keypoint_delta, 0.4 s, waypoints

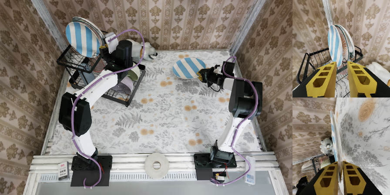R 289 863 650, -59 49 64, 31 87 -38, 6. L -222 624 647, -66 11 74, 75 8 66, 22. Camera 948, -3 87 50, 100 3 0

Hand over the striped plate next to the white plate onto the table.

R500500500502505498498495502 L499516500496510493503504500
